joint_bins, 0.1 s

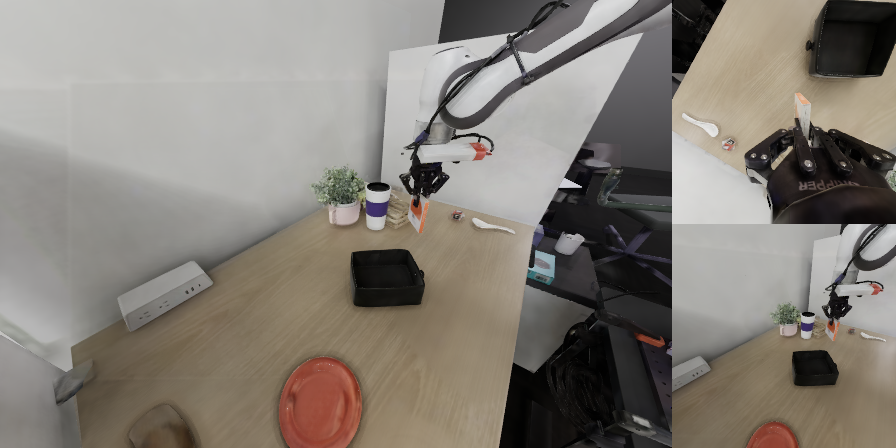R joints -8 27 2 -99 -2 126 42, 663 -67 170, 0 0 -100, 74 67 0, 14. Camera 485 521 463, 55 -65 -53, -78 -63 -4

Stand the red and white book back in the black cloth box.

128 128 128 128 128 128 128 0
